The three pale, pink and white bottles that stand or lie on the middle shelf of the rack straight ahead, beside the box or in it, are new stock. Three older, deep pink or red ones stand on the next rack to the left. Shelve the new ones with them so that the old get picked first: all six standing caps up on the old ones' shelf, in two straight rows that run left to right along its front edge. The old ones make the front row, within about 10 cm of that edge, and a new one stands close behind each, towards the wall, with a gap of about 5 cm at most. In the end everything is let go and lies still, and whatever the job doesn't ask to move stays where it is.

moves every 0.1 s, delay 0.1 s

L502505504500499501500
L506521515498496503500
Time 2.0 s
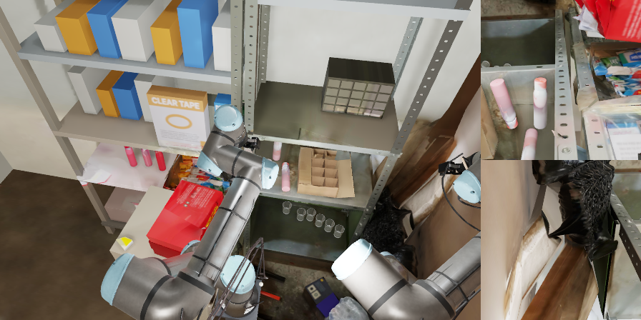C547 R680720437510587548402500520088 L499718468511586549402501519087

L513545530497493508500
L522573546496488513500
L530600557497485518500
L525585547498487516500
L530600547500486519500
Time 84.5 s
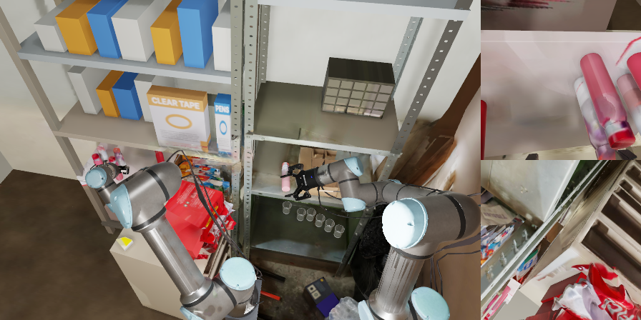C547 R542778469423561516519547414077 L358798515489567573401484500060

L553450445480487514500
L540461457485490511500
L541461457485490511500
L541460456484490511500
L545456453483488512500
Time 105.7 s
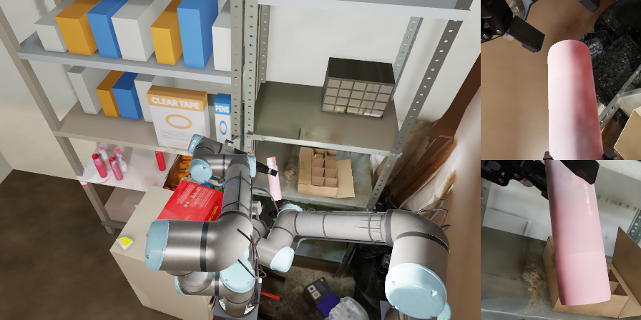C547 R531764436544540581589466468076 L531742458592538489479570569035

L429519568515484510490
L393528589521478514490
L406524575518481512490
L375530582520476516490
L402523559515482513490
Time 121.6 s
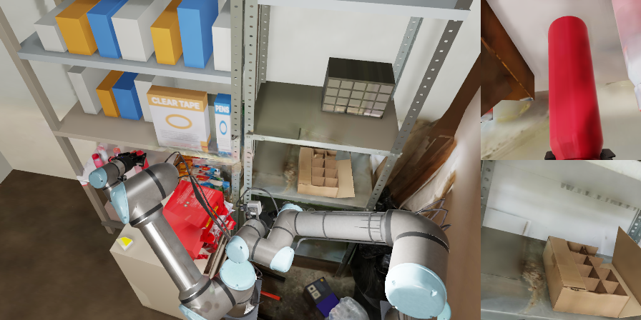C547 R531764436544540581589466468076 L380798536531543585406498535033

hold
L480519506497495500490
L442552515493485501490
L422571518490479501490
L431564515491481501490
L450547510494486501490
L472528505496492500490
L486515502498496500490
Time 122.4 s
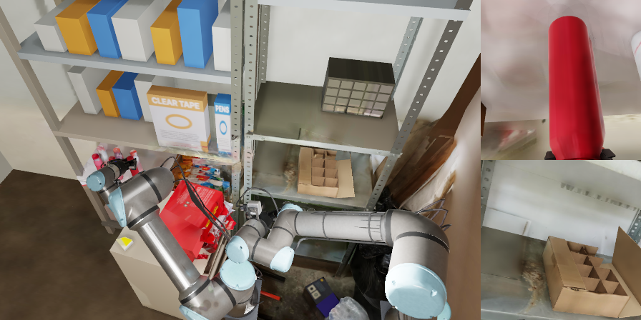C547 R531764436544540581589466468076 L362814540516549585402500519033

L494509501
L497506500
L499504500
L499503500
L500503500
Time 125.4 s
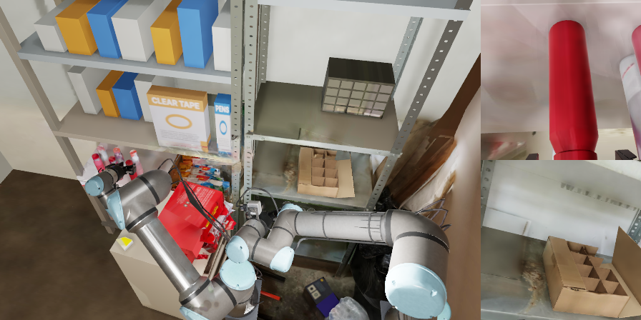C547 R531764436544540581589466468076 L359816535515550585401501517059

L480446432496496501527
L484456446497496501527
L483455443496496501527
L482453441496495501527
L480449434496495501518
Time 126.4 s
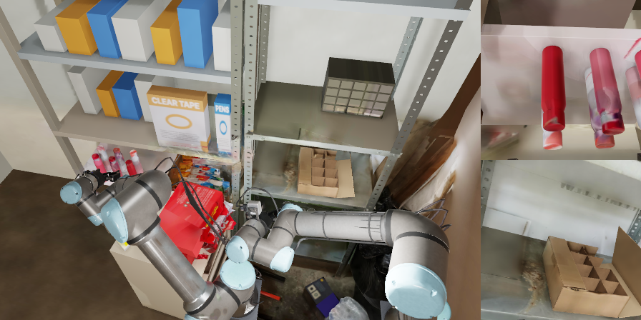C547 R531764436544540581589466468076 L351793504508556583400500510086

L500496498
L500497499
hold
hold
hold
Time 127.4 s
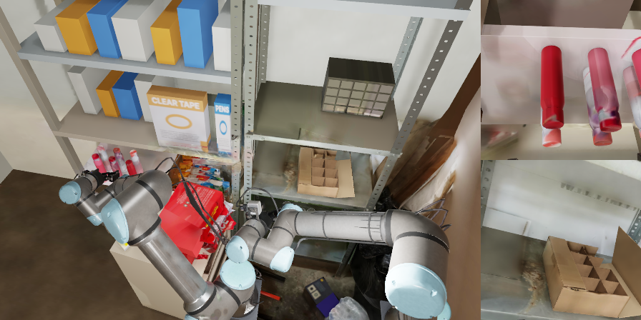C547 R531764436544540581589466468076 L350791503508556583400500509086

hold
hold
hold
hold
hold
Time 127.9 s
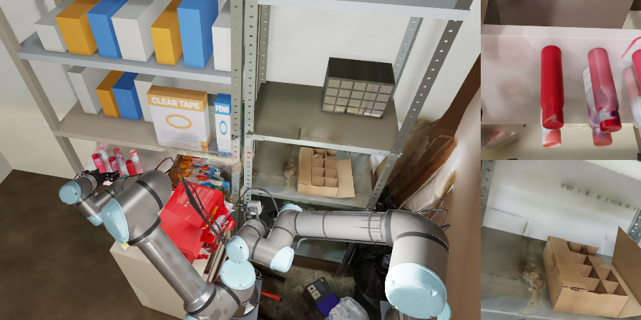C547 R531764436544540581589466468076 L350791503508556583400500509086

hold
hold
hold
hold
hold
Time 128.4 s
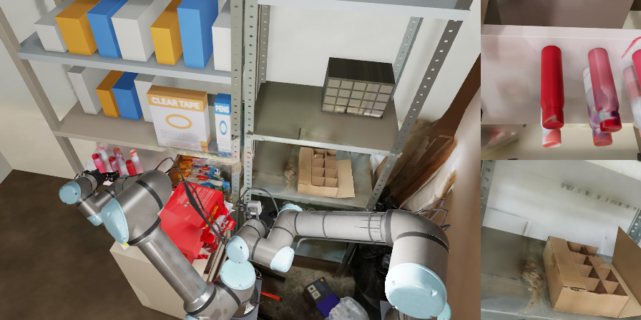C547 R531764436544540581589466468076 L350792503508556583400500509086

done
